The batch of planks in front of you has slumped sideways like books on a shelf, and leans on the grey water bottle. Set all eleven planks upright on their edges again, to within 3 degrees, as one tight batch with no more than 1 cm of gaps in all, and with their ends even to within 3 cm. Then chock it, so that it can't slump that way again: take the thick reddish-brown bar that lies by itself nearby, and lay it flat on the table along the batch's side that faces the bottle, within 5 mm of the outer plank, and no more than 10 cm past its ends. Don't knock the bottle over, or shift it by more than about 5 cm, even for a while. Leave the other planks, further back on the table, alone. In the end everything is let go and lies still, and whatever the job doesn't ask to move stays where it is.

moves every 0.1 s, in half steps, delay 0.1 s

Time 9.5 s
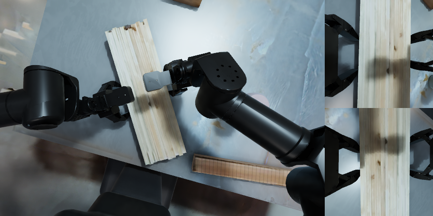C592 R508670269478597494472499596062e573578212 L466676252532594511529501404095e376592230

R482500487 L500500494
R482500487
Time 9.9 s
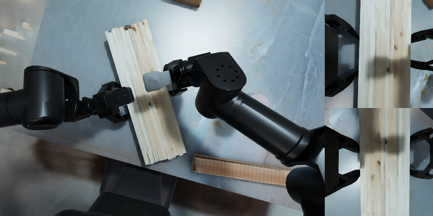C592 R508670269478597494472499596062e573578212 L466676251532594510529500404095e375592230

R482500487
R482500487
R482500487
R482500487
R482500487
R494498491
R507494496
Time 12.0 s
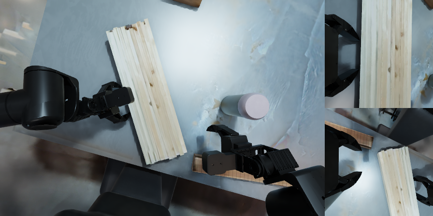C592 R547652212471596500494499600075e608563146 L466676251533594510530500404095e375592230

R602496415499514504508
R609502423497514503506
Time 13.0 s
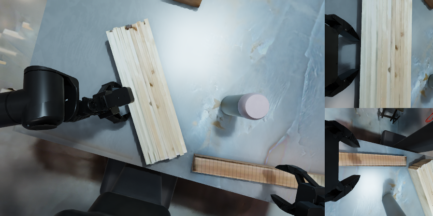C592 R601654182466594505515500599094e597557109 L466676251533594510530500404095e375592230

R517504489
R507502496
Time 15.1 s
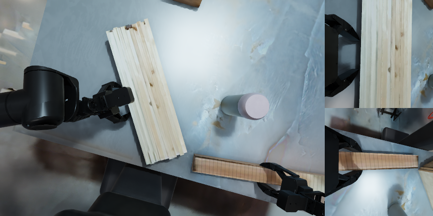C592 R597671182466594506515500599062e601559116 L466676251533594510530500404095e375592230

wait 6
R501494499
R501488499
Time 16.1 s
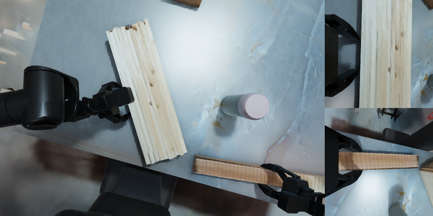C592 R598668181466594504515501599062e600558114 L466676251533594510530500404095e375592230

R497438508
R497438511
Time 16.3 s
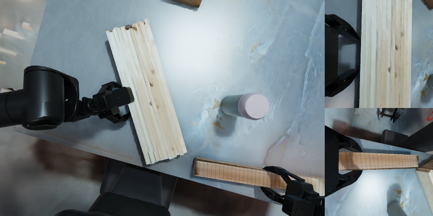C592 R598663181466594504516501599062e598557112 L466676251533594510530500404095e375592230

R497454511
R498470510
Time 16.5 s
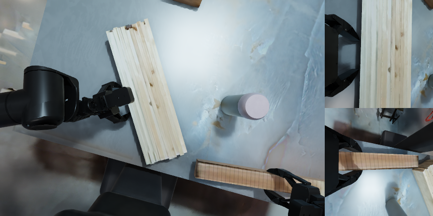C592 R598658181466594505516501599062e597557110 L466676251533594510530500404095e375592230

R498484507
R498490507
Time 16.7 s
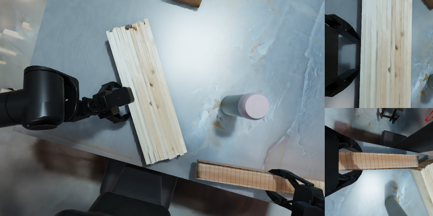C592 R598657181466594505516501599062e597556109 L466676251533594510530500404095e375592230

R497492506
R497494506
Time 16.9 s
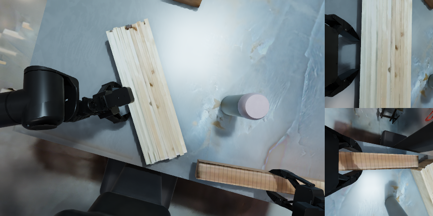C592 R598657181466594505516501599062e596556109 L466676251533594510530500404095e375592230

R496494507
R497496506
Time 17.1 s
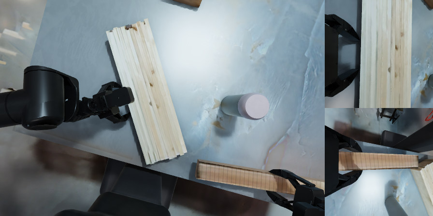C592 R598656182466594505516500599062e596556109 L466676251533594510530500404095e375592230

R499496504
hold
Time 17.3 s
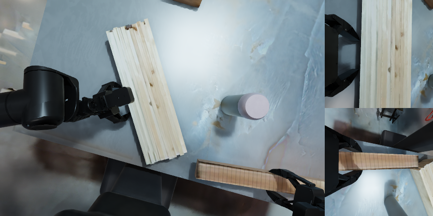C592 R598656182466594505516500599062e596556109 L466676251533594510530500404095e375592230

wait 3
R491490503500502500490
R483482508
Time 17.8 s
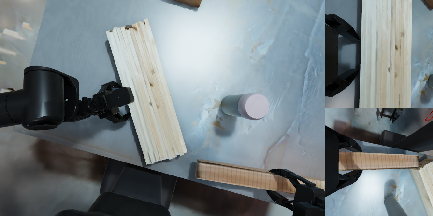C592 R597655182466594506516500599062e596556108 L466676251533594510530500404095e375592230

R460462519500508500490
R442446529500512500490
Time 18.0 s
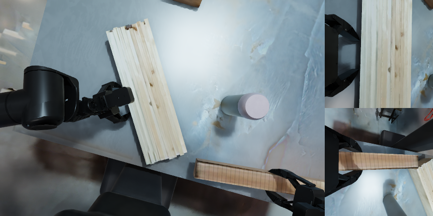C592 R594652184466594506519501598062e595555107 L466676251533594510530500404095e375592230

R416446542500520500490
R403454552501526499490
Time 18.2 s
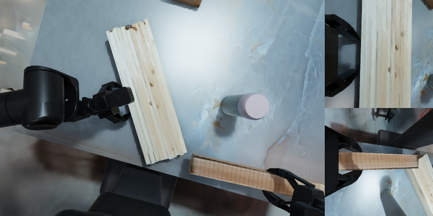C592 R587647188467594508527501596062e593555105 L466676251533594510530500404095e375592230

R392472558503530500490
R389486560501536499490
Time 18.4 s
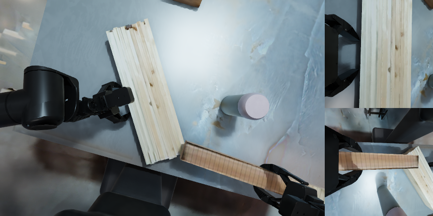C592 R576643194468594513539500592062e594556106 L466676251533594510530500404095e375592230

R389496563500536500490
R389498566500534500490
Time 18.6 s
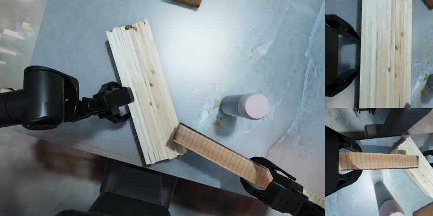C592 R565643200470594518553501585062e599559113 L466676251533594510530500404095e375592230

R403502575501534499490
R411502586501536496490e555486703
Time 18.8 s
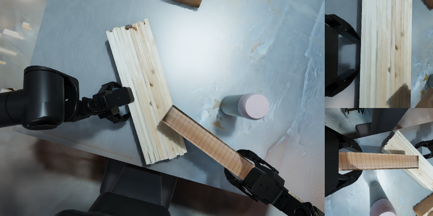C592 R554643207471593521562501579062e604561125 L466676251533594510530500404095e375592230

R419506603499542496490e536470724
R415510619497546494490e513470738
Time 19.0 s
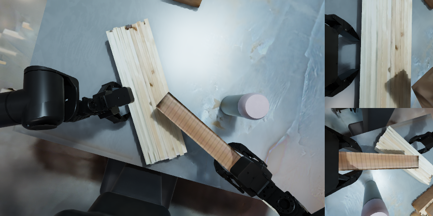C592 R548644213472593525569501573062e608560140 L466676251533594510530500404095e375592230

R416512634496548493490e490478737
R427518643496548493490e467486719
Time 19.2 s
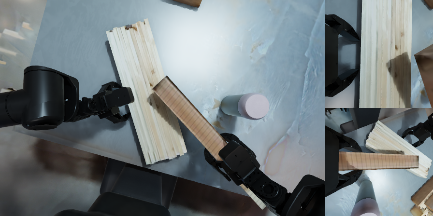C592 R540644224476593528578501563062e608558159 L466676251533594510530500404095e375592230

R441526643496544496490e450498684
R458528627497532497490
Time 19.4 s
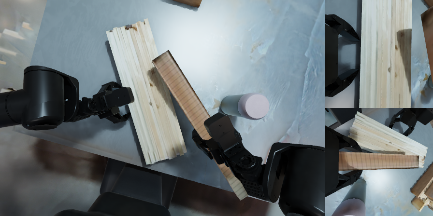C592 R532646239482594530587501549062e604557177 L466676251533594510530500404095e375592230

R471528614497528497490
R470528615500526497490
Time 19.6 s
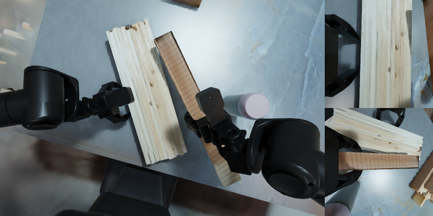C592 R529649251486594530591501540062e598558190 L466676251533594510530500404095e375592230

R477542594501520499490
R483554572500516500490
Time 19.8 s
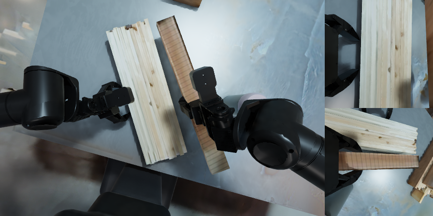C592 R525652261488594533594500533062e593560198 L466676251533594510530500404095e375592230

R491574545499510499490
R494584534
